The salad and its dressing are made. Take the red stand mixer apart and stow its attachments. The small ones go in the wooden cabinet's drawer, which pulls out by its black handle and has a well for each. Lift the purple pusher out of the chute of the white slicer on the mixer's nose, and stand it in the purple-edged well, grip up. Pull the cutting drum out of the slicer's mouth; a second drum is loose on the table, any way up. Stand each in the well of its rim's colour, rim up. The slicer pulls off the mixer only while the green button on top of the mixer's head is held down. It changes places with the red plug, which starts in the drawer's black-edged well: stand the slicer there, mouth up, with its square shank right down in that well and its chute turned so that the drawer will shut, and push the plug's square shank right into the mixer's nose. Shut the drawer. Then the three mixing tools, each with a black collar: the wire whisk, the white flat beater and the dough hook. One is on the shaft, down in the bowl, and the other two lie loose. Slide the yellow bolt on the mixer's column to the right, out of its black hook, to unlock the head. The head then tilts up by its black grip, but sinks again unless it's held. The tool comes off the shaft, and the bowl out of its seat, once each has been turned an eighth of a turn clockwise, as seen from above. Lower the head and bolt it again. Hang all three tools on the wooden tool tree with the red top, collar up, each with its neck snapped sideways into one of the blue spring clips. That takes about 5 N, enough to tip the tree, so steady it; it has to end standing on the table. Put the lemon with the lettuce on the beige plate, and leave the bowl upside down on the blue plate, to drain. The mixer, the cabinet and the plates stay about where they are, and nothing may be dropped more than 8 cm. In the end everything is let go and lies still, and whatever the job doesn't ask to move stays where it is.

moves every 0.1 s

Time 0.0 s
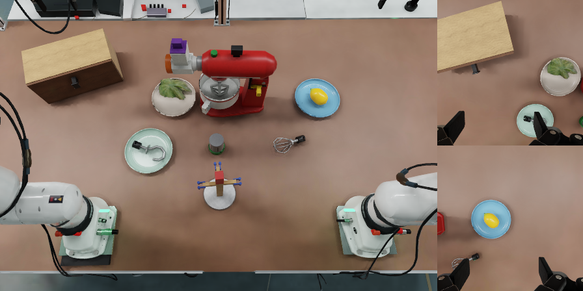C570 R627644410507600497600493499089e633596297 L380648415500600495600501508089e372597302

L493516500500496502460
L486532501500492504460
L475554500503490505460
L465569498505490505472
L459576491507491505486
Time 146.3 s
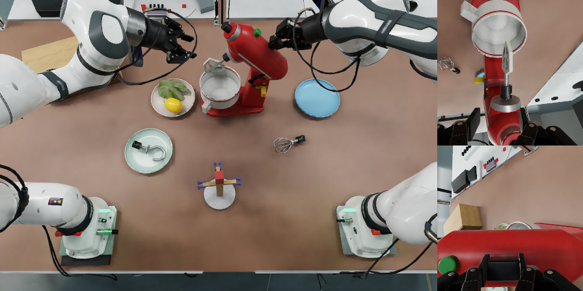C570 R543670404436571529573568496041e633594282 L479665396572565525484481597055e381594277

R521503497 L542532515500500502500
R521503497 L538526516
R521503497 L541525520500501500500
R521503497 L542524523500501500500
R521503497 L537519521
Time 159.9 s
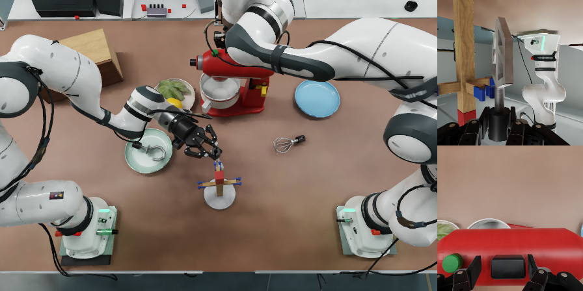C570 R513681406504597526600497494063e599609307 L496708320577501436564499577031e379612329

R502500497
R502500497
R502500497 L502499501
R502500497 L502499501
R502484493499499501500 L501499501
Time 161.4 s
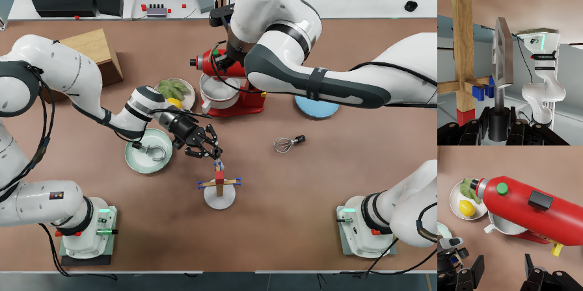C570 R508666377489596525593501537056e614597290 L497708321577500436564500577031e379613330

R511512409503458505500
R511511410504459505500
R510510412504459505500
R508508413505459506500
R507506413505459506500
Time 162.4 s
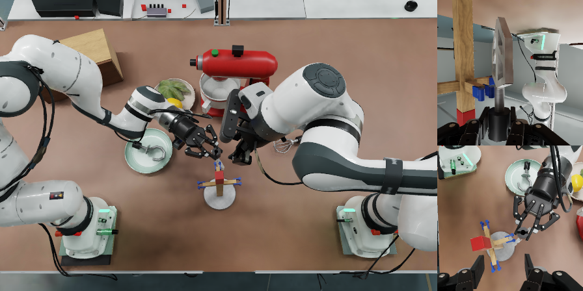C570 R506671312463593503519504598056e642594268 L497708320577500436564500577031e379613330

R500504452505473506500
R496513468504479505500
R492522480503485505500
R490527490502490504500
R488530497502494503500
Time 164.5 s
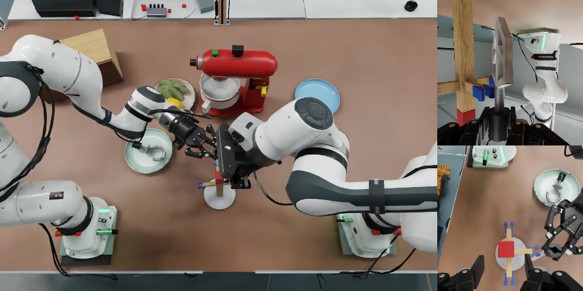C570 R501682298458591496491500600056e640594270 L497708320577500436564500577031e379613330

R491523499 L500502489504500503490
R491521499 L499503488505499503490
R491518499 L498503487505499503490
R493516499 L498502490505499503490
R494513499 L498502493504498503490
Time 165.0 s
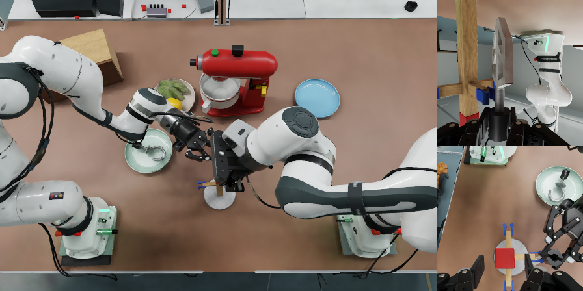C570 R498690297458591496491500600056e633593272 L497709317576502434566499576031e380612329

R495510499 L498501496504498502490
R496509499 L498501497503498502490
R496509499 L499501498503497502490
R497506500 L499501498503497502490
R498504500 L499500498502497501490
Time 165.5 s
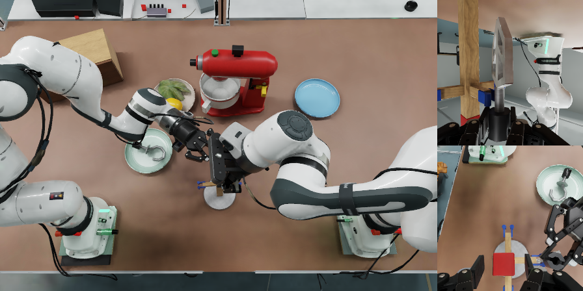C570 R496694297458591496491500600056e631593273 L497709317576504435565499576031e380611327

R499502500 L499499498
hold
hold
hold
L502500502
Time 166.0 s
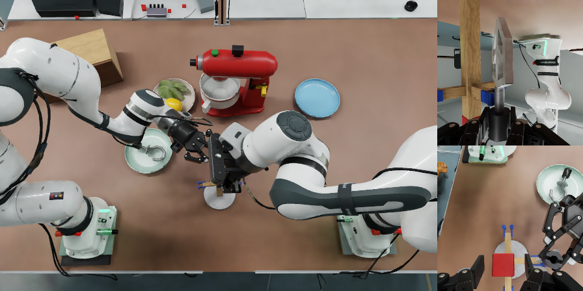C570 R496694297458591496491500600056e630593273 L497709316577506436564498577031e381609324

R499500499500500500460 L502500502
R499500500500500500460 L502500501
R500500500500500500460 L502500501
R500500500500500500463 L502500501
R500500500500500500473
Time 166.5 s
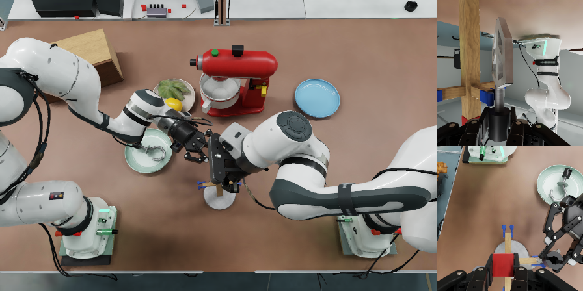C570 R496694297458591496491500600027e630593273 L497709316577506436564498577031e381609324

R500500500500500500473
R500500500500500500473
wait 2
L502500501
L502500502
L501499502
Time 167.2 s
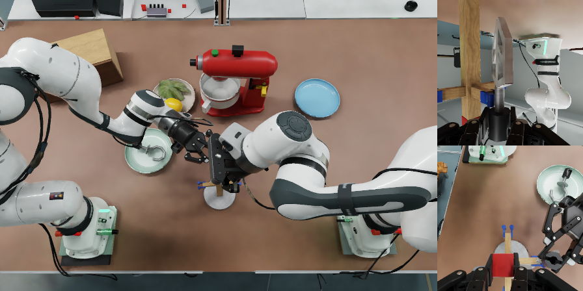C570 R496694297458591496491500600027e630593273 L497709316577505436564498577031e381609325

L501499502
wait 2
R500502500
R500505500
R500505500
R500505500
R500505500
R500505500
R500505500
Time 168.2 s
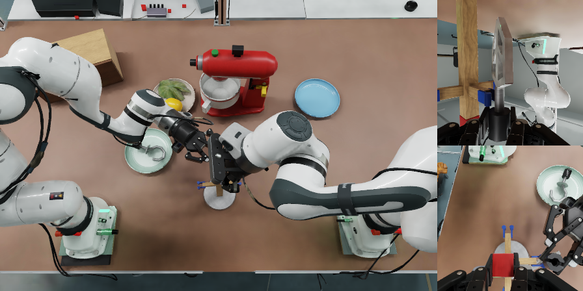C570 R496694297458591496491500600027e630593273 L497709316577505437564498577031e381610325

R500505500
R500505500
R500505500
R500505500 L499500496
R501505500 L500500492
R501505500 L500501487
R501505500 L500501484
R501505500 L500501486
R501505500 L500502484
R501505500 L500502480
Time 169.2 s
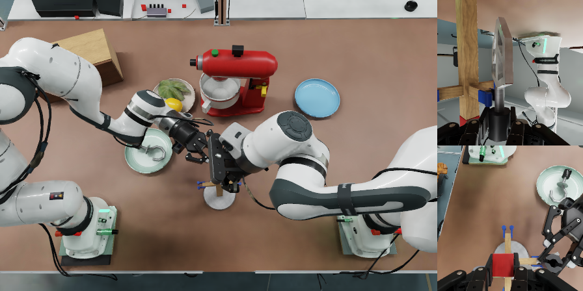C570 R496694297458591496491500600027e630593273 L498709315577504437563498577031e381610325

R501505500 L500502478
R501505500 L499502475
R501505501 L499502473500502502490
R501505502 L499501472
R501505502 L499501475
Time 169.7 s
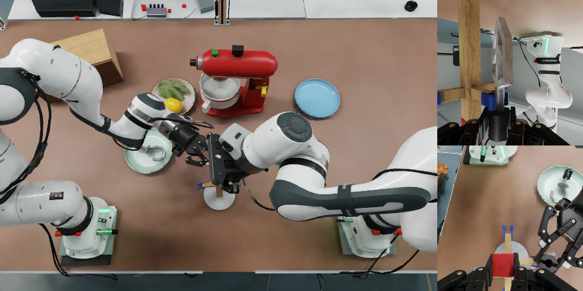C570 R496694297458590496491500600027e630593273 L498709312577504436564499577031e381610325

R501505502 L500500480
R501505502 L500500488
R501505503 L500499489
R501505503 L500499489
R501505503 L500499489
R501505503 L500499489
R501505503 L500499489
R501505503 L500499489
R501505503 L500500494501500501490
R501505503 L500500500500500500490
R501505503 L500500500500500500518
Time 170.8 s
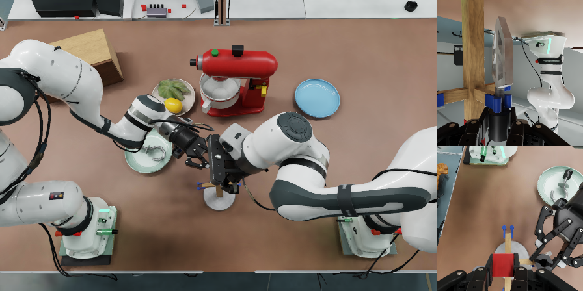C570 R496694297457590496491500600027e630593273 L498709311577504436564499577031e381609325

R501505503 L500500500500500500518
R501505503 L500500500500500500518
R501505503 L500500500500500500511
R501505503
R501505503 L499500502
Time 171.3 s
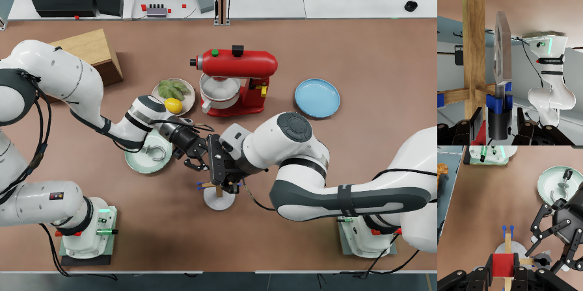C570 R496694297457590496491500600027e630593273 L498709310577504436564499577049e381609325

R501505503 L499500502
R501505503 L499500502
R501505503
R501505503
R501505503
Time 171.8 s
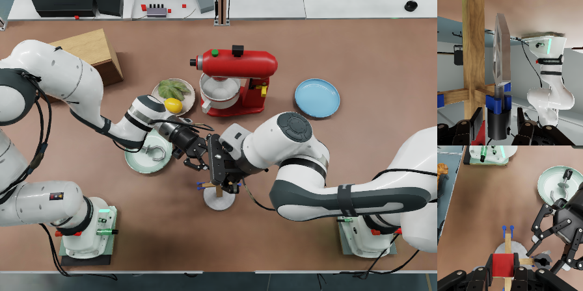C570 R496694297457590496491500600027e630593273 L498710311577504436564500577049e381609325

R501505503 L488498509
R501505503 L477498518
R501505503 L466498526502500500500
R501505503 L458498529503502500500
R501505503 L458499525508504498500
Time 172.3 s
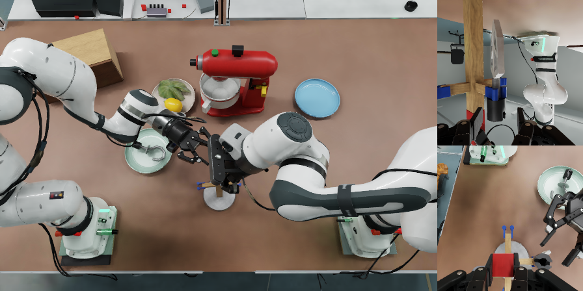C570 R496694297457590496491500600027e630593273 L491709319578502438562498578049e379608324

R502505503 L462501519513506496500
R502505503 L470503511521509492500
R502505503 L476504505526512490500
R502505503 L477506501530514489500
R502505503 L476507501532516490500
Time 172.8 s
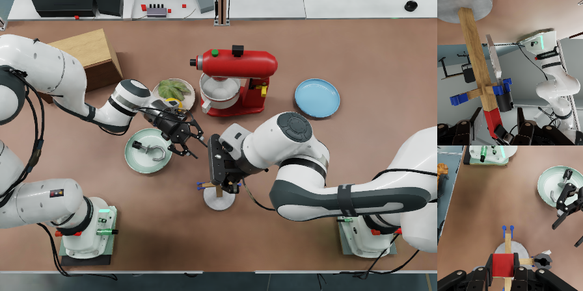C570 R495694297457590496491500600027e630593273 L482709323574510433566469568049e377606321

R502505503 L472510501533517491500
R502505503 L469512502534517492500
R502505503 L466514503534518493508
R502505503 L464516504534518493508
R502505503 L461518506534519494507
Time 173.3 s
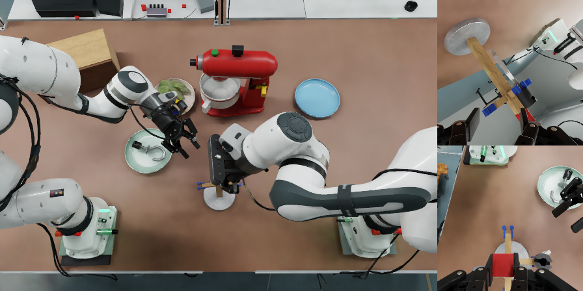C570 R495694297457590496491500600027e630593273 L474712323562528427570437535057e378602314

R502505503 L459519506534520495500
R502505503 L455520507534521496500
R502505503 L452521507533521497500
R502505503 L448522508533521497500
R502505503 L446523509533522497500
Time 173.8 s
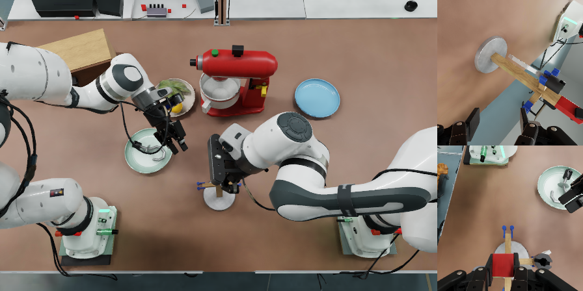C570 R495694297457590496491500600027e630593273 L464715326550549428566425495056e379598304

R502505503 L443523510533523497500
R502505503 L441523512532523497500
R502505503 L438522514532524498500
R502505503 L437521517531524498500
R502505503 L435519519531525497500
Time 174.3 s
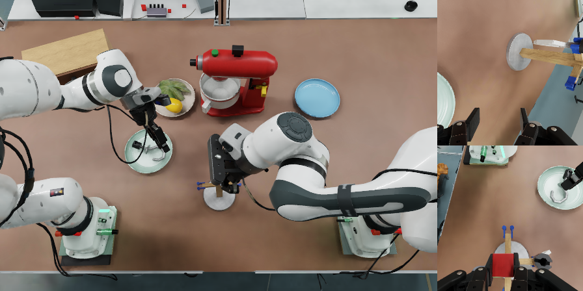C570 R495694297457590496491500600027e630593273 L446721331536572440548431446056e382595288

R502505503 L434518520530525497500
R502505503 L433517522530526497500
R502505503 L433517523529526497500
R502505503 L433516524528527497500
R502505503 L434515524527527497500
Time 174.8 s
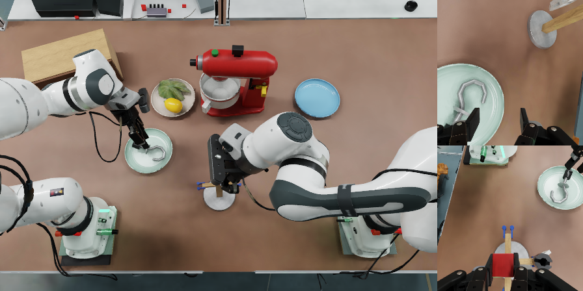C570 R495694297457590496491500600027e630593273 L428726339530586459518452414056e383594275

R502505503 L437514525527528496500
R502505503 L439513524526528496500
R502505503 L444513522525528496500
R502505503 L449513520524528496500
R502505503 L459513515521526496500
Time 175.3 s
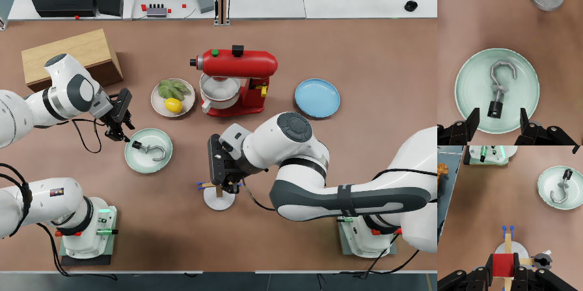C570 R495694297457590496491500600027e630593273 L411729349530593478482483403056e382594269

R502505503 L469513510519524496500
R502505503 L482519504514518498500
R502505503 L493526500511513499500
R502505503 L500530496507508500500
R502505503 L503533495503504500500
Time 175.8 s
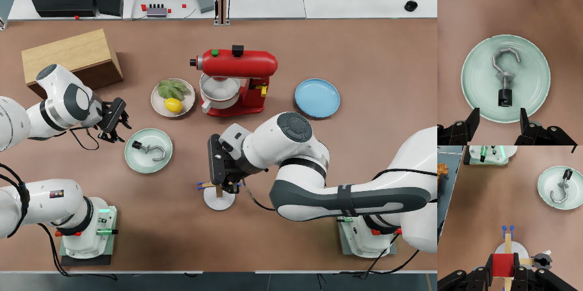C570 R495694297457590496491500600027e630593273 L407735351531594487463500407056e380594269

R502505503 L502527497
R502505503 L500521499
R502505503 L499515501
R502505503 L499511502
R502505503 L499508503
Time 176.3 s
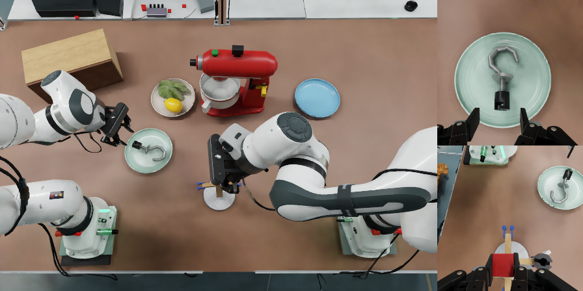C570 R495694297457590496491500600027e630593273 L407739349531594487463500407056e380594273

R502505503 L499508503
R502505503 L499507502
R502505503 L500506501
R502505503 L501504501
R502505503 L501501502
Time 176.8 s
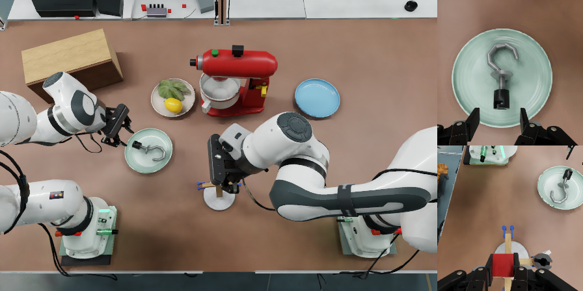C570 R495694297457590496491500600027e630593273 L407741349530594487462499407056e379594275

R502505503 L501499503
R502505503 L501498502
R502505503 L500498501
R502505503
R502505503
R502505503 L498499500
R502505503 L498499500
R502505503
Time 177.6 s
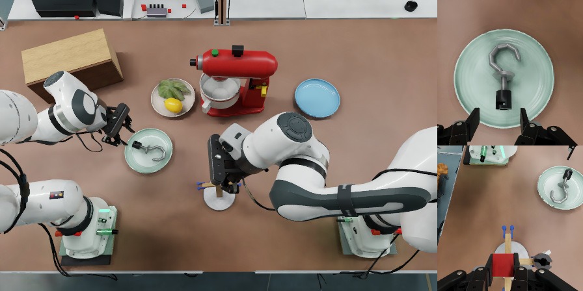C570 R495694297457590496491500600027e630593273 L407741350531594487462499407056e379593276

R502505503
R502505503
R502505503
R502505503
R502505503 L504511497501499503500
R502505503 L508520495501498505500
R502505503 L508522495501497505500
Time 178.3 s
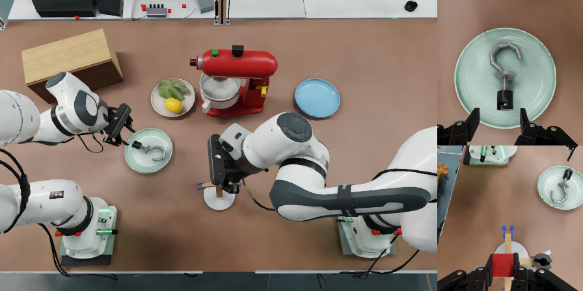C570 R495694297457590496491500600027e630593273 L408743350529595488462500407056e380594277

R502505503 L508527492500497504500
R502505503 L506528492500498502500
R502505502 L505527493
R502505503 L504522493
R502505503 L504519494
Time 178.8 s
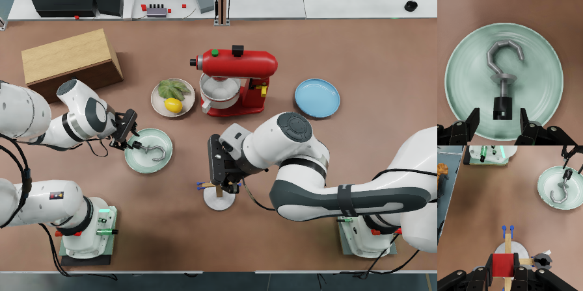C570 R495694297457590496491500600027e630593273 L410750349527596489465499406056e380594286

R502505503 L503516495
R502505503 L504515497
R502505502 L504514497
R502505503 L504515497
R502505503 L505515497
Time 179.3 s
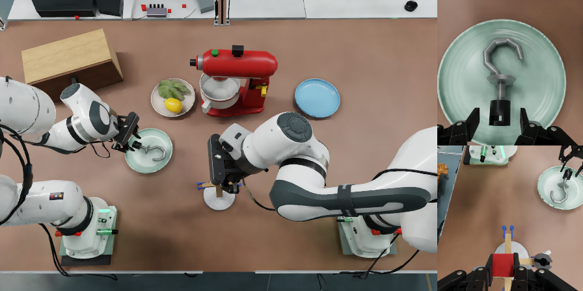C570 R495694297457590496491500600027e630593273 L411753348527596489465499406056e379595290

R502505503 L504513498
R502505502 L504510499
R502505503 L504507500
R502505503 L503505500
R502505503 L503505500
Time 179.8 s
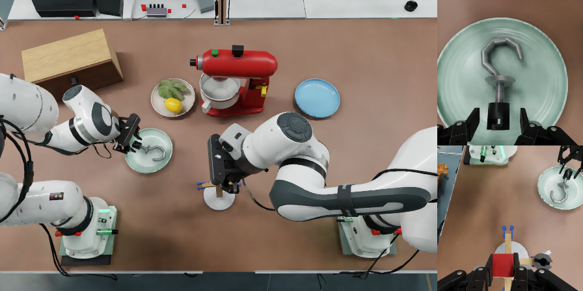C570 R495694297457590496491500600027e630593273 L411755348527596488465499406056e379595293

R502505502 L502505500
R502505502 L502504499
R502505503 L501503499500500501460
R502505503 L500502500500500501460
R502505502 L499501501500499501460
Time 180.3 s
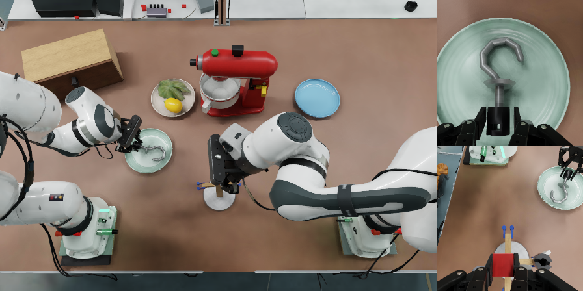C570 R495694297457590496491500600027e630593273 L412756347526596489464499407034e380595295

R502505502 L498500501500499500460
R502505503 L498499501500499500471
R502505503 L499499501500499500471
R502505503 L499499500500499500471
R502505502
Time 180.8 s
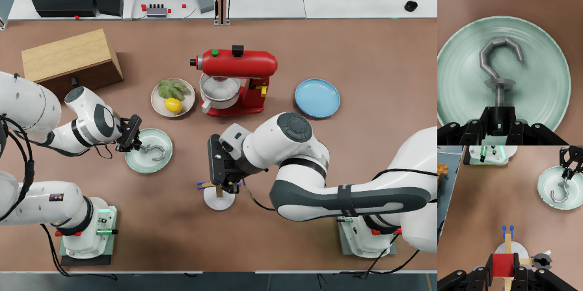C570 R495694297457590496491500600027e630593273 L412757348526596489465499406029e380595294

R502505502
R502505502
R502505503
R502505503
R502505502
R502505502
R502505503
R502505503
R502505502
R502505502
R502505502
R502505502 L500483500
R502505503 L500466500
R502505503 L500451499499499501490
R502505503 L497440500499498502490
R502505502 L495446497496492504490
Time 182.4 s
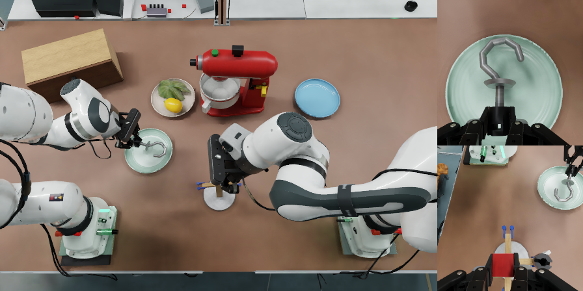C570 R495694297457590496491500600027e630593273 L415746348529595487469497405029e380594282

R502505502 L493456494493487505490
R502505503 L496470487488481507490
R502505502 L498480482484477508490
R502505502 L504486477481474510490
R502505502 L509488474479474510490
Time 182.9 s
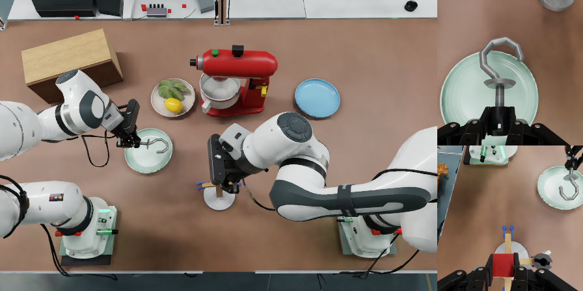C570 R495694297457590496491500600027e630593273 L419736341528593479497478402029e381594267

R502505503 L514488470478474511490
R502505503 L516487467477475512490
R502505502 L518486465476475513490
R502505502 L520485464476475513490
R502505502 L522484463476476513490
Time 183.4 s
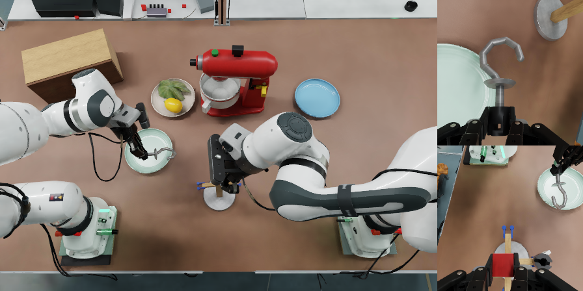C570 R495694297457590496491500600027e630593273 L428732327527587459534452419029e383595266

R502505503 L526483462476476513490
R502505502 L529482461476475513490
R502505502 L531481461475475513490
R502505503 L531480462475476513490
R502505502 L531479464475477513490
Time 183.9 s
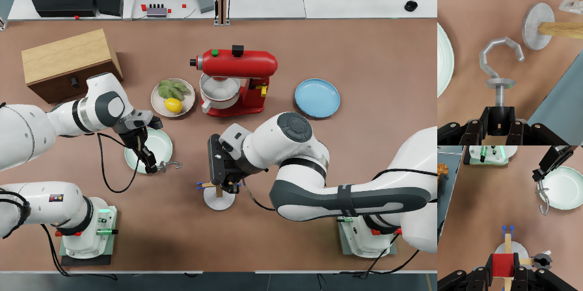C570 R495694297457590496491500600027e630593273 L437726313528578444563441449029e384595266

R502505502 L530478467475477514490
R502505503 L529477469475477515490
R502505502 L529476471474477515490
R502505502 L528476474474477515490
R502505502 L527476477474477516490
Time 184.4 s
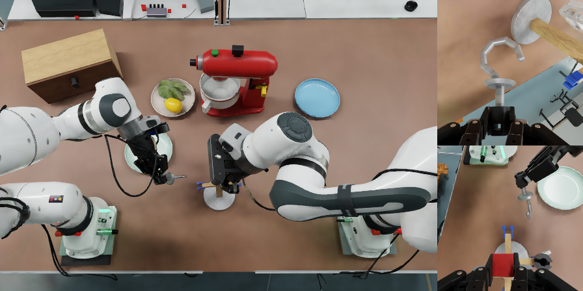C570 R495694297457590496491500600027e630593273 L449717299535563431585447495029e384595265

R502505502 L526476480474477516490
R502505502 L525478484475478517490
R502505502 L524479487475478517490
R502505502 L524482490475478518490
R502505502 L525484493475478518490
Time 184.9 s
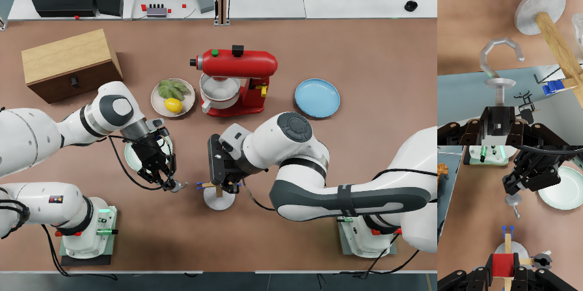C570 R495694297457590496491500600027e630593273 L458710293545551427589472536029e384595265

R502505502 L525490496478480517490e505499512
R502505502 L526494498480482515490e505499516
R502505502 L528499500485488511490
R502505502 L531503505490492507490
R502505502 L532504508494496503490
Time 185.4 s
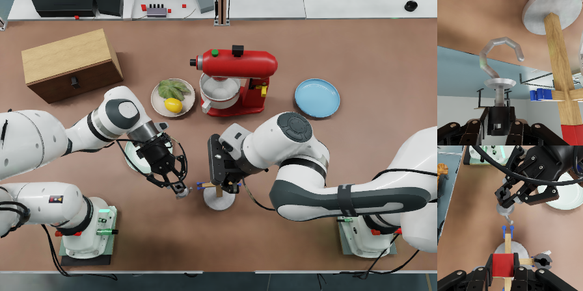C570 R495694297457590496491500600027e630593273 L467709291551546427584495555029e385595267

R502505502 L533504509495498501490
R502505502 L525502508495499500490
R502505503 L516500507496499499490
R502505502 L510499507496499499490
R502505502 L505499507
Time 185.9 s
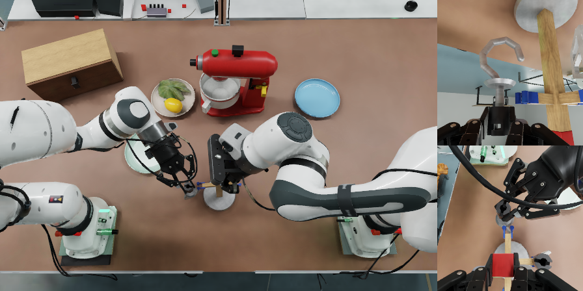C570 R495694297457590496491500600027e630593273 L473709291551545426583497555029e386594274

R502505502 L504500507
R502505502 L504500507
R502505503 L503500505
R502505502 L502500503
R502505502
